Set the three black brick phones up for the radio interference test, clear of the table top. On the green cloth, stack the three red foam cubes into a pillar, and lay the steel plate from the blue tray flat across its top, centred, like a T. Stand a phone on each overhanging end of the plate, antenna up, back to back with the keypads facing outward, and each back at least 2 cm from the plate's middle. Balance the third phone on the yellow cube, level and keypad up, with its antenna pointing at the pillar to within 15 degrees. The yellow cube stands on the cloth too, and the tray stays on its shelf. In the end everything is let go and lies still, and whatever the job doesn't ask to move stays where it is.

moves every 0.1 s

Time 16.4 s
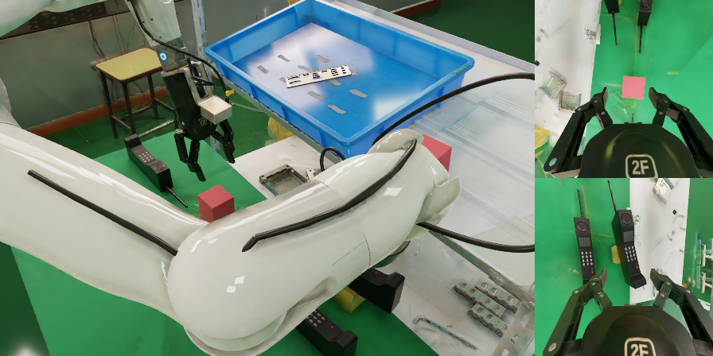C540 R547662386507589546577466554085e494576305 L472661443533590473433502426080e395569486

R494468496503515504500 L509444518500491495495
R496468499503514503500 L510445520501490495493
R498469499503515503500 L512446520502489494495
R501469502503515503500 L515449523502489493493e486467499
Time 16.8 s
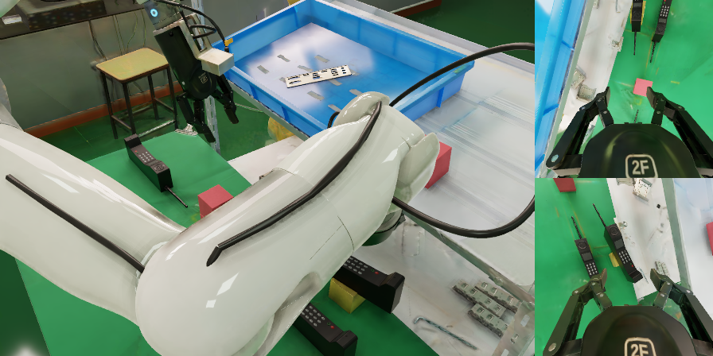C540 R545649385512587548589469534085e491572299 L478639450544588480445508417072e391557486

R503469503503515504500 L516451524502490492495e486468497
R506470507502515504500 L519457526501489493493
R507471509502515504500 L521463526501490493500
R510472513502514503500e506484512 L521473525500491494500
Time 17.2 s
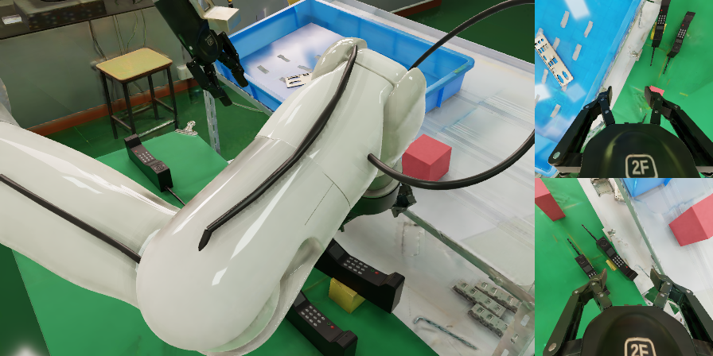C540 R548637387518586548596474510085e492567302 L487623460554583488459514410064e387548485

R513474514502514504500e507482515 L522478524500492494500
R516477516502515504500 L523483524500492495500
R517479517502515504500 L525486523500492495500
R518481517501514504500 L525489524499492495500
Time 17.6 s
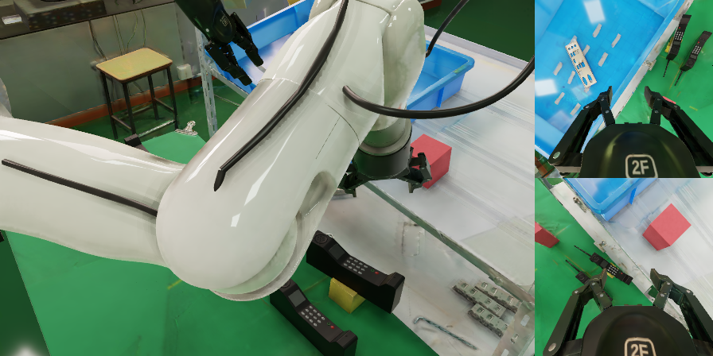C540 R554627393523585547597481488085e495560309 L497616470562579494470516406064e389547484

R518482518501515504500 L524492525499493495500
R518484518501515504500e505477526 L524496525499493496500
R519485517501514503500e503475526 L525497524498492496500
R520485518501514503500 L526499524498492495500
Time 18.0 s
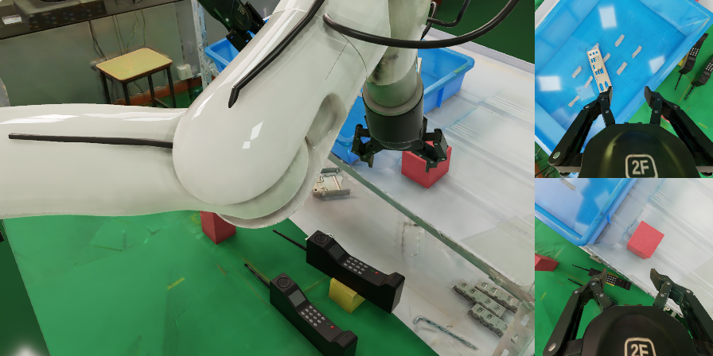C540 R561620400528585544593487466085e497552320 L508613480567574499482516403064e393548483

R519486519501515503500 L525500524498492495500
R519489518501515503500 L525502524498493496500
R519491516500515503500 L526502524498493496500
R518494515500516503500 L526504524497492496500
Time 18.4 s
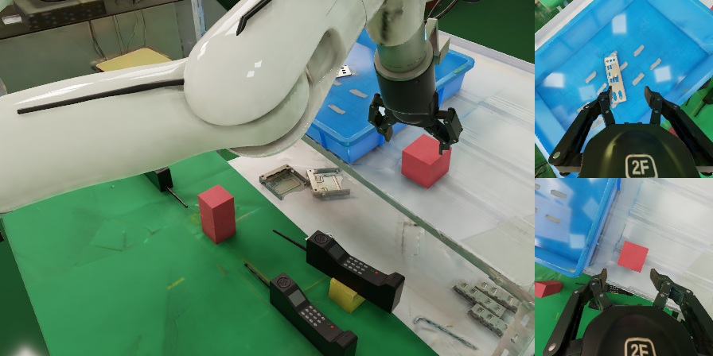C540 R568615406533586539584493446085e498546334 L519612490572569505493514401064e397551481

R515496515500515503500e495483534 L524504521497492495500
R510499508500509501500e495487522 L515504512498495497500
R507499505500507501500 L512506510498496498500
R506502503500506501500 L513506511497496497500
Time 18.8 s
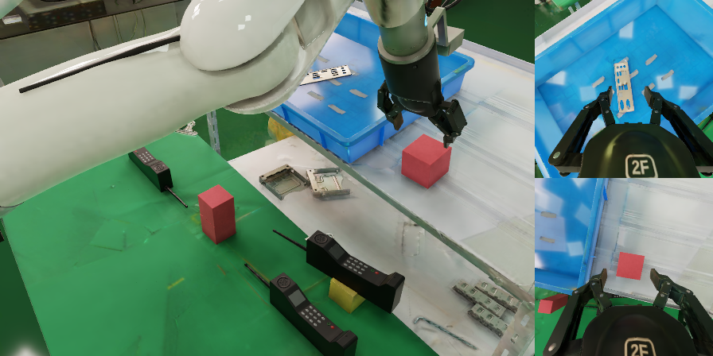C540 R571614410536586536575496434085e496542343 L526613497575566508502511401064e401554480

R506502504499506501500 L512507509497496497500
R506503502499505501500 L509506507498497498500
R504504501499504501500 L508505505499498499500
R503504499499503500500 L506504505498498499500
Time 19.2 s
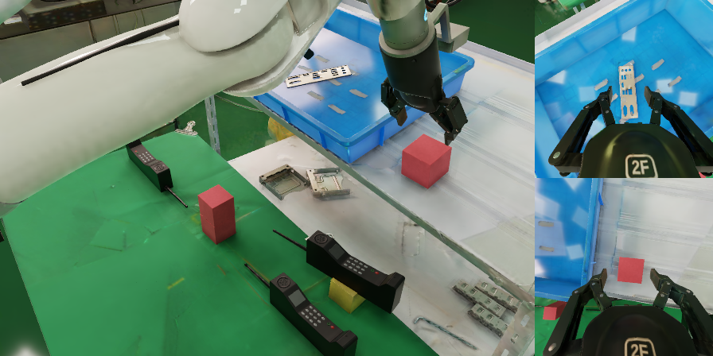C540 R572614411537587533571497430085e495541349 L530615500576564510506508401064e404556479

R503503499499503500500 L506504504498498499500
R503503500499503500500 L505504504498498499500
R503504500499503501500 L506504502499498499500
R503504500499503501500 L505503502499498499500
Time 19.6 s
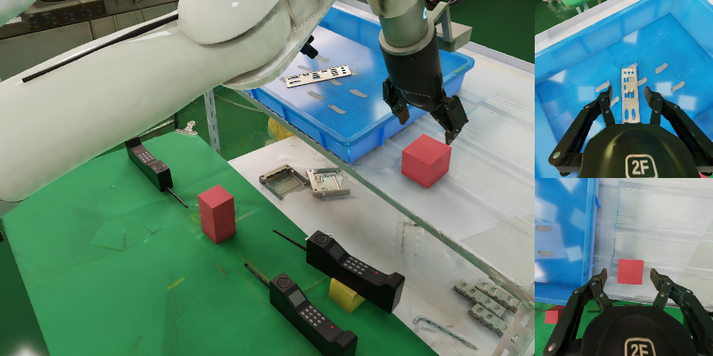C540 R573614412538587532568497427085e494540351 L532615502577563511509506401064e405557478

R502503499e498496502 L503503501
R501503498e499496498 L500503501
R502500498e500498496 L500503500
R501501499 L499503500
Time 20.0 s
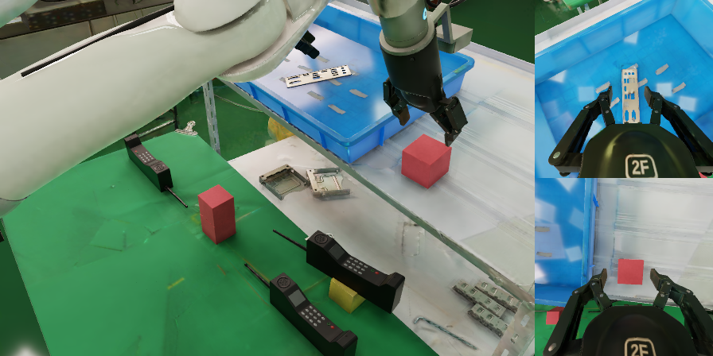C540 R573615412537587531567498426085e494539353 L533616502577563511510506401064e406557478

L499503500
R501501499 L499502500
R501501498 L499502501
R501501498 L499502501
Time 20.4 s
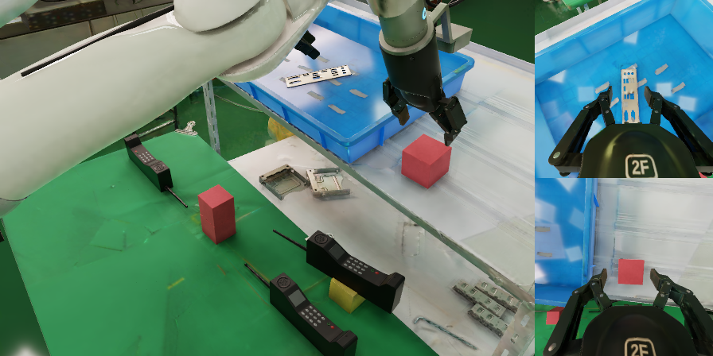C540 R573615412537587531567498426085e494539353 L533616502577563511510506401064e406558478

R502501498 L499502501
R502501498 L499502501
R502501498 L499502501
R501501498e501501496 L499502501
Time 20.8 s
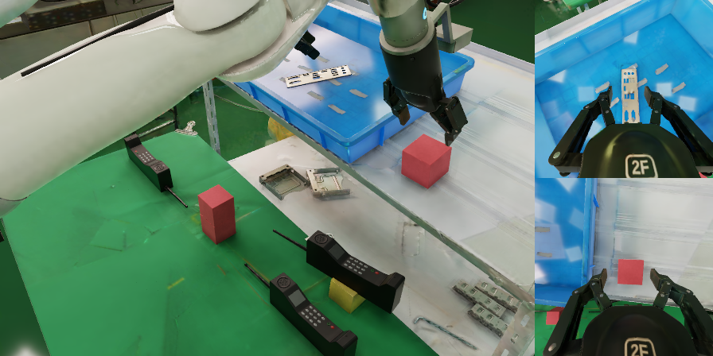C540 R573615412538587531567498426085e494539353 L533616502577563511510506401064e406558478

R501502498e501501496
R501502499
R501502498
R501501498e501501496
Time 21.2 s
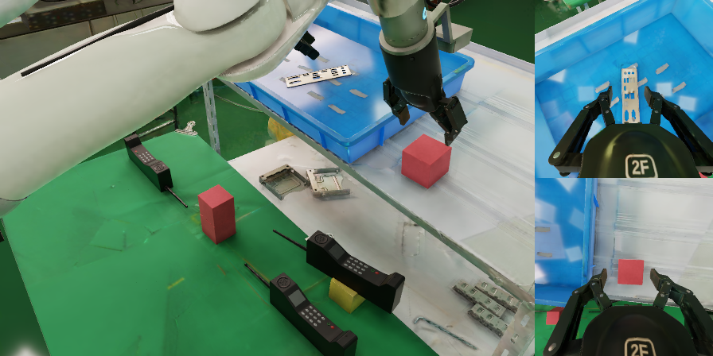C540 R573615412538587531567498426085e494539352 L533616502577563511510506401064e406558478

R502508497500501499500 L502507499
R503515496500503500500 L504514498
R505524495 L506521498500499500500
R505527496500503500500 L506524499
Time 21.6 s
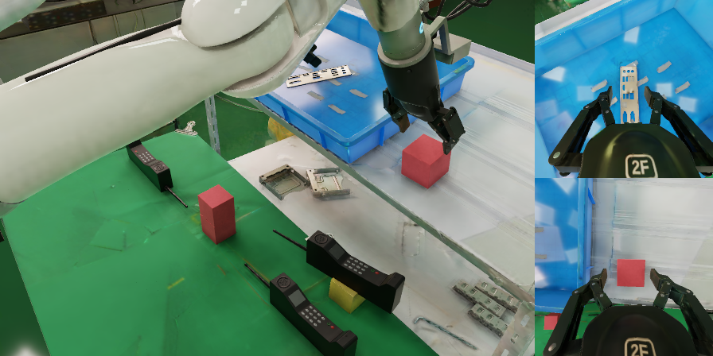C540 R574620412538587531565499424085e496542349 L534622502577563512511505401064e406561478

R505528496 L506526500
R506526496 L505525501
R505521498 L504520501
R504518498 L504516499
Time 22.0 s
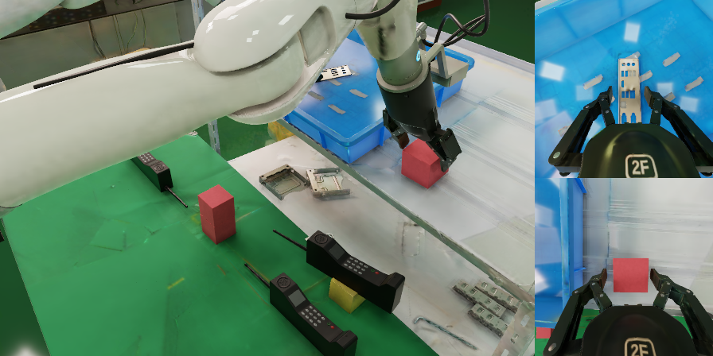C540 R575629412539587531564499423085e498547346 L536631502577563512511506401064e407567478

R503512498499500500463 L503509500500500499471
R502508497499500500463 L502504499500500500471
R502504498499500500472 L499502500500500500479
R501503497499501500488 L498504500500500501490
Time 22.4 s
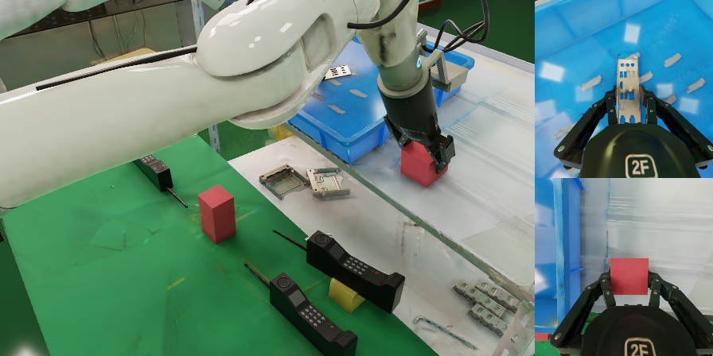C540 R576630412539587531564499423060e498548346 L537632502577562512511505401045e407568478

R501503497499501500488 L498504500500500501490
R500503498499500500488 L498504500500500501490
R499494497 L496495499
R497486496 L495486498
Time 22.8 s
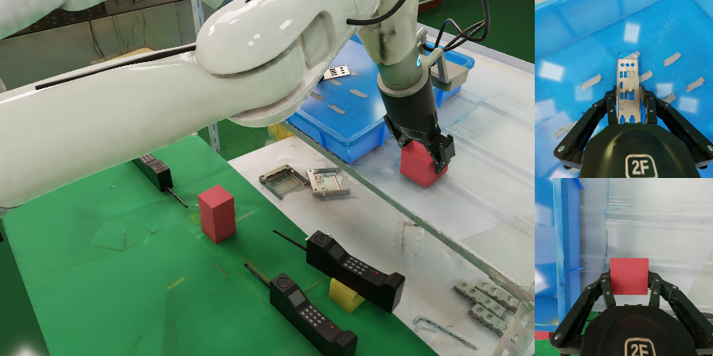C540 R575629411539587531564499423060e498547346 L536631502577563512511505401045e407567478

R493476495498496499490 L490471495501503501490
R487474493498493499490 L486461491502507500490
R492483495499496500490 L491473494501505499490
R498496496 L498490498
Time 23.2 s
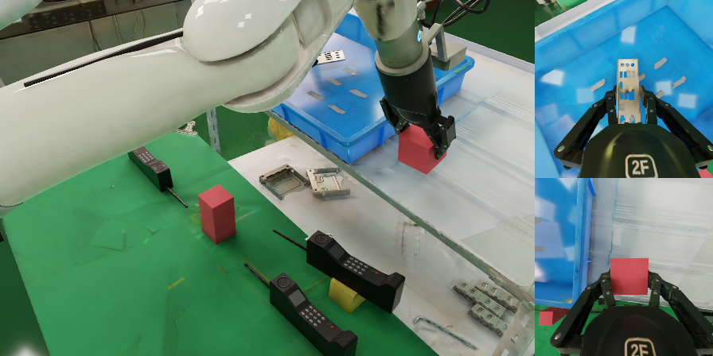C540 R572621410537587532568497427060e496543345 L532621500577563509506507400045e404561480

L500500498
L500499498
L501499498
L501499498
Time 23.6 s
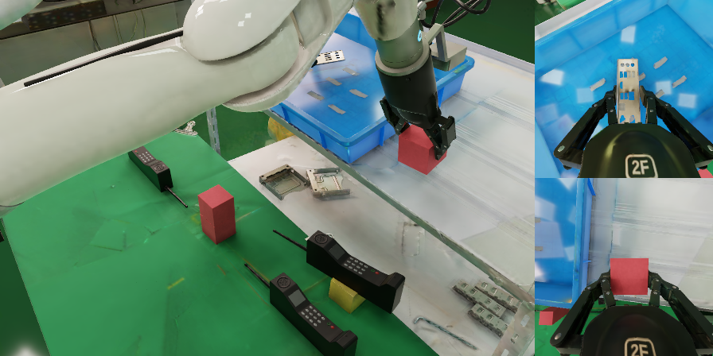C540 R572621410537587532568497427060e496543345 L531621500577563509506507400045e404561480

L501499497
L501499497
L501499498
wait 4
R492501497499496500490
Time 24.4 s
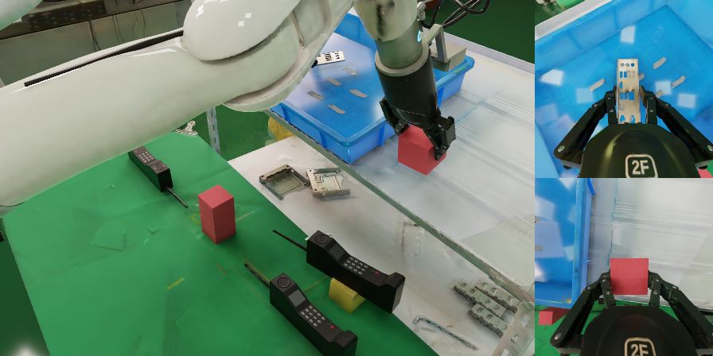C540 R571621410537587531569496428060e496543344 L532621500577563509506507400046e404561480

R483501493498491500490
R475500489498488500490
R471500488498486500490
R468501488497485500490
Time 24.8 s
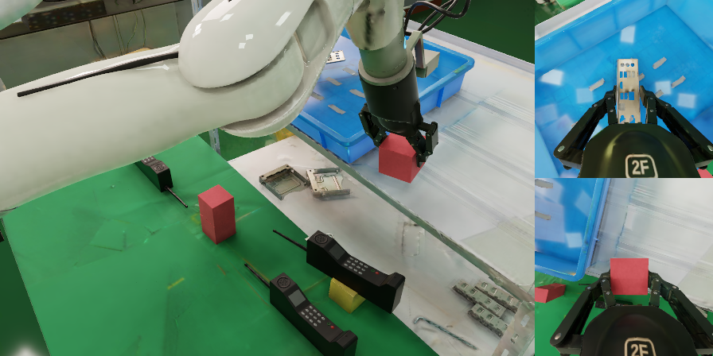C540 R561623405531589533581493442060e497543335 L532621500577563508505507400046e404561480

R468501489497485500490
R467501492498485500490
R467502493498486501490e495496477
R467504496498485501490e494495481
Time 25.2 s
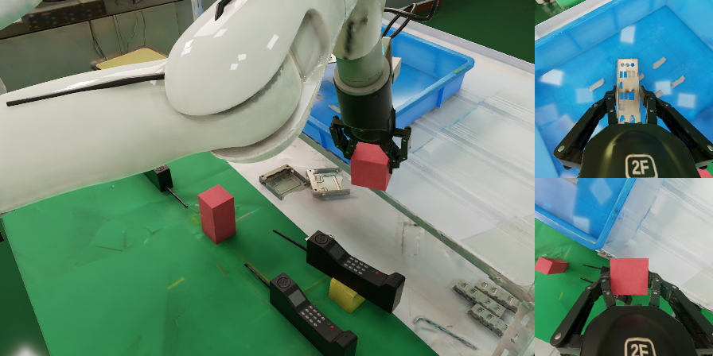C540 R548624403523591535592491462060e496543326 L532621500577563508505507400046e404561480

R467505498499485500490
R468507501499486501490
R469508504499486501490
R469511508499485501490
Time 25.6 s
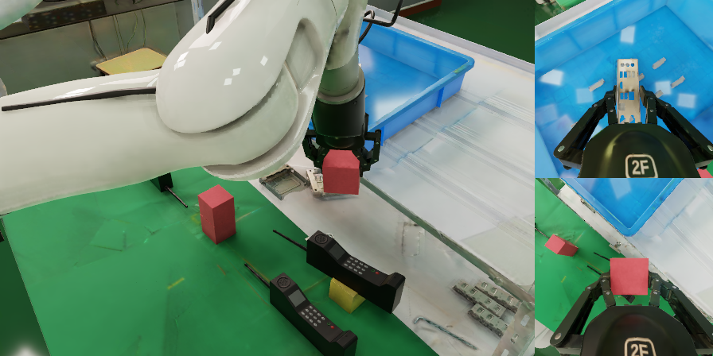C540 R536628404515592537598491482060e495544322 L532621500577563508505507400046e404561480

R469514509498486502490
R472515514499486502490e501499506
R472515516499486501490e501498508
R475516517499487501490
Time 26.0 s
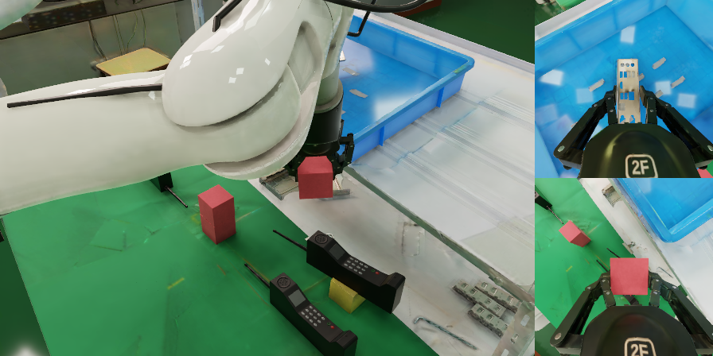C540 R525635409506593536600493502060e496545324 L532621500577563508505507400046e404561480

R475517519499486502490
R477518520499487502490
R479518521499488502490
R479518522499488502490
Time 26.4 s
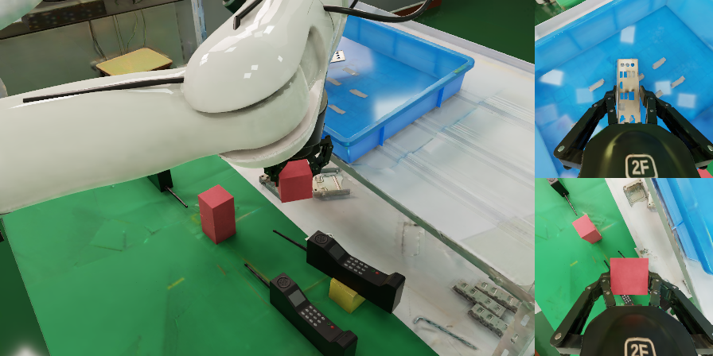C540 R516643417497594534598496522060e498548332 L532621500577563508505507400046e404561480

R479518523499488502490
R479518523499487502490
R480519523499487502490
R480519523500488501490
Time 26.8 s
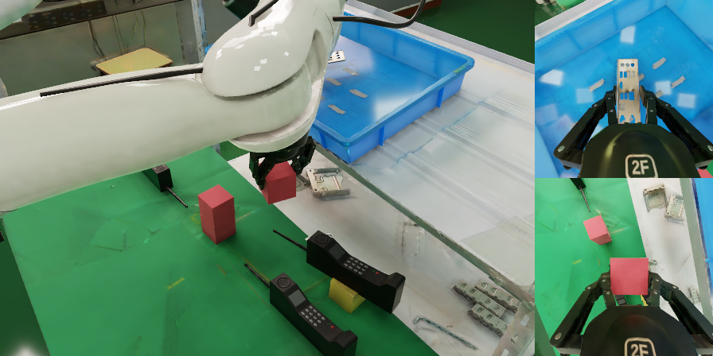C540 R507651426489595530592498539060e499552343 L532621500577563508505507400046e404561480

R479518523500488501490
R480517522500488501490
R481515520499489502490
R486511514499493501490
